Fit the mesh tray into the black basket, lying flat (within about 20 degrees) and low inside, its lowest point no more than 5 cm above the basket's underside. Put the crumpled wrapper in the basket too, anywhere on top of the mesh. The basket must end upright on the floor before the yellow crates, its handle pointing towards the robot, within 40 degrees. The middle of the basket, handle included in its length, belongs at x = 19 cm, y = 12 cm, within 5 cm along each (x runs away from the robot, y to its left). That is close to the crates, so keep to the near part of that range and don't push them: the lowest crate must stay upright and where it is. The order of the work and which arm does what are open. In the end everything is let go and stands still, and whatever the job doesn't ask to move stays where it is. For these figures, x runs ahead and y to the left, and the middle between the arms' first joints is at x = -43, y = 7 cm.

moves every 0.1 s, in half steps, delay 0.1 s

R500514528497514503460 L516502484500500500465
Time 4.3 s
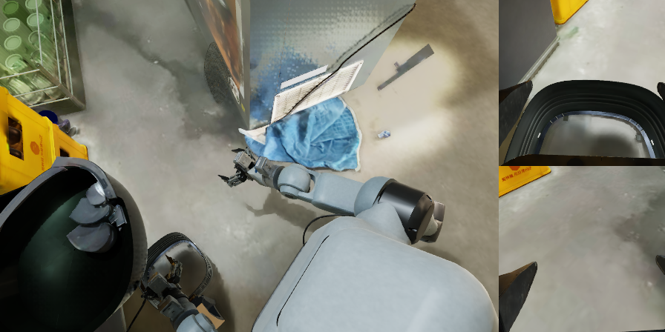C573 R475773340427556539546499589102e612721278 L418775255442557558571500571102e527720146

R497528557497528506460 L530502470501502501465
R497544588496542507460 L545504452503502503473e523448435
R497554605494550508460e422542490 L552504442503502503491e523436427
R497558610493554510468e414540507 L562508438
R495560606494552508480 L561506439501504501500
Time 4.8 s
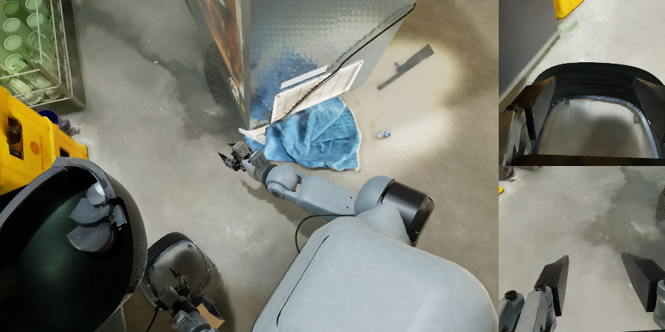C573 R474782362441553562575507566036e597728274 L429776243442555560572500570067e533710136

R493560600493550510493 L558504439
R497560607493552510500e391528529 L558508437501504501500
R501562615493552507500e394520555 L561506439
R497564613494548506500 L558508437501502501500
R498564612494538506500 L560510438503502503500e521430465
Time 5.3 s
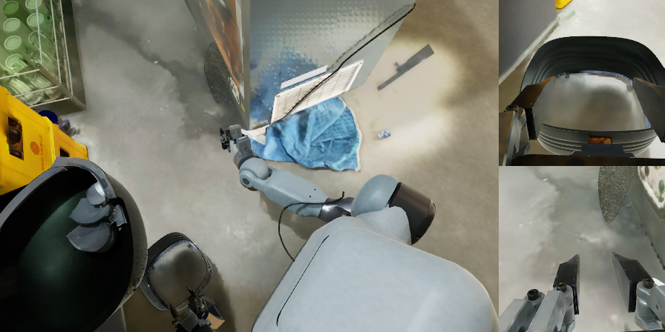C573 R473796389469552579595518526029e573734282 L443776229442552563573499568067e542693126

R505566610496528504500e419490586 L560512435500504503500e517430469
R514558605497516500500e453484597 L558514439
R515550595499504496500 L552512445500502500500
R510538569 L540508458
R511532551 L530510465500502500500
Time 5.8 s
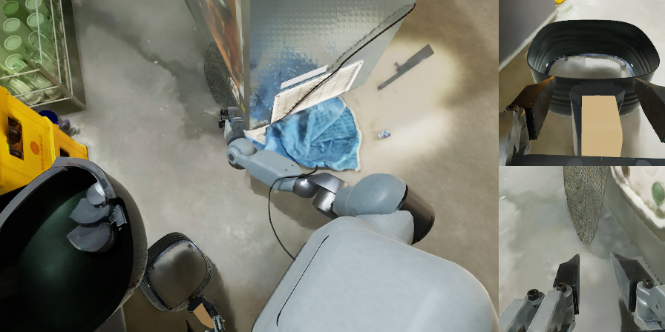C573 R474808413477553581597520514029e557732298 L456778216443550565575500566067e546680121

R508518525 L514504483
R507508510e501494518 L506504492
Re506496511
hold
hold
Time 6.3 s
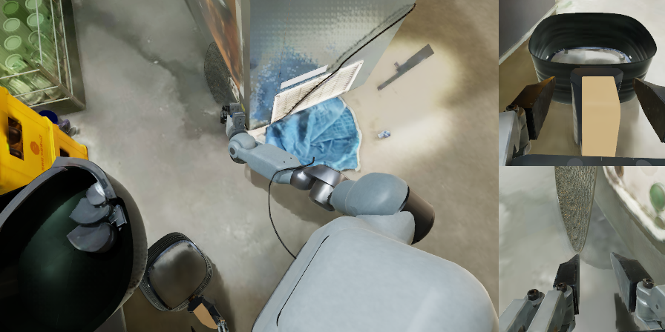C573 R475810416478554581597520513029e555731303 L457779214443550565575500566067e547678120

hold
hold
hold
R493500521 L496520507
R486502542 L491540514
R481500561 L490554521
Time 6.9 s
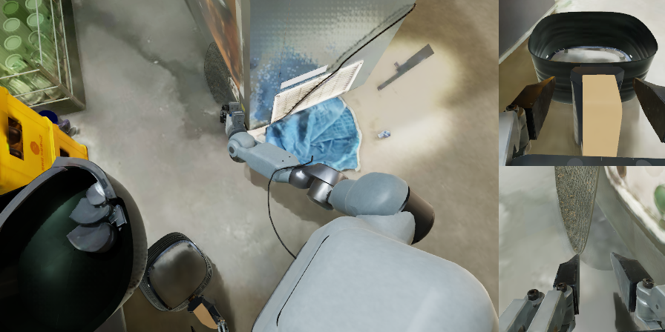C573 R473810420478554581597520513029e552729306 L457782215443550565576500565067e546681121

R484504564 L490560524
R490506552 L491550520
R494504540500500497500 L493538516
R499506518 L496520507
R501504507 L499508504e490508499
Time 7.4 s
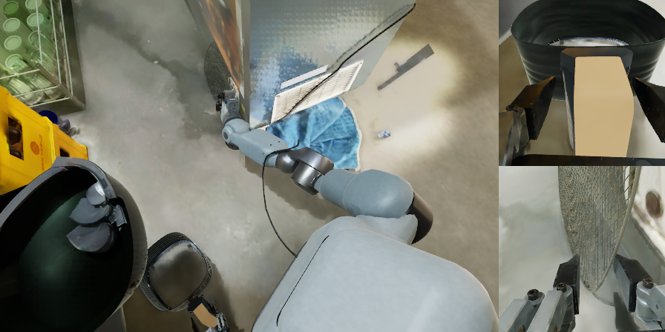C573 R470810431478554582597519513029e542723314 L455792219443550565576500565067e544690125

Re506498508 Le493502496
hold
R500496503
hold
hold
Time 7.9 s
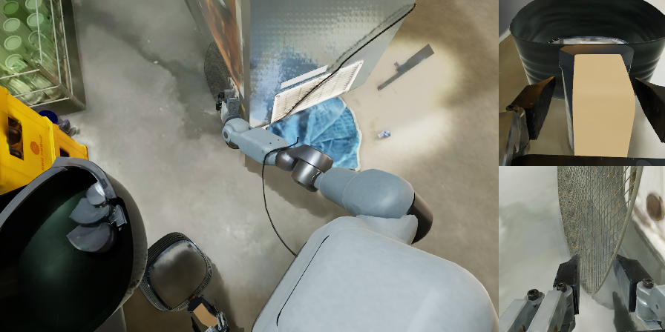C573 R470811431478554582597519514029e542723316 L455793219443550565576500565067e543690124

hold
hold
hold
hold
R501502499500500500471 L500500500500500500460
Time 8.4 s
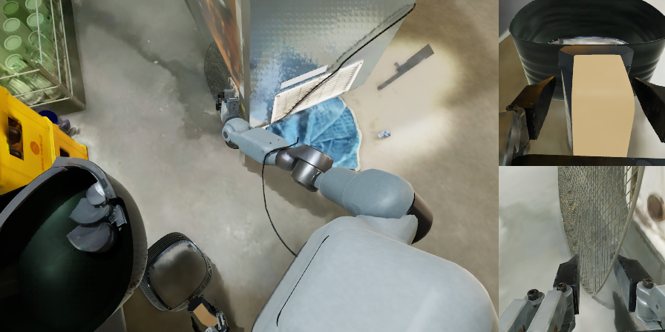C573 R470811431478554581597519514029e542723316 L455793219443550565575500566067e543690124

R501502499500500500471 L500500500500500500460
R500500500500500500481 L500500500500500500460
R504504499 L499500499500500500463
R504504499 L500500500500500500465
R504504499 L500500500500500500465
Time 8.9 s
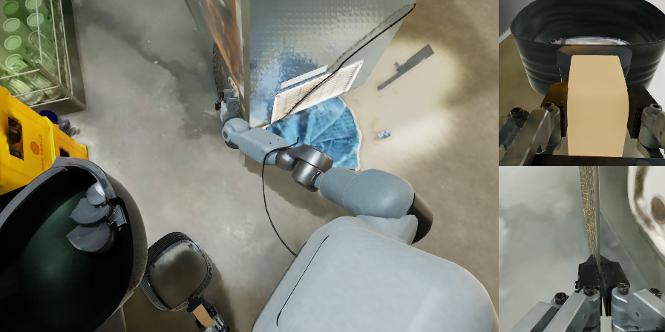C573 R470810431477553582597519514003e542723316 L455793219443550565575500566036e543690124

R504504499 L500500500500500500465
R504504499
R504504499
R503504500
R503504500
R503502500
hold
R503502500
R503502500
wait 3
R490486493 L497478503
R477470486 L497454506
R455444474504496501497 L480450545
